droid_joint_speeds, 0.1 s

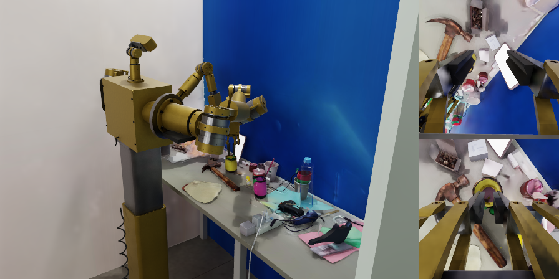R joints -16 103 53 -33 32 88 0, 501 37 119, 18 19 -96, 72 -70 0, 14. L joints 12 92 71 54 10 -122 57, 546 176 184, 11 -23 -97, 89 45 0, 53. Camera -727 -1442 890, 55 76 -34, 81 -59 0

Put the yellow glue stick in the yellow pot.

[0.02, -0.46, -0.07, -0.58, 0.35, 0.70, -0.27, 0.73, 0.00, 0.00, 0.00, 0.00, 0.00, 0.00, 0.00, 0.40]
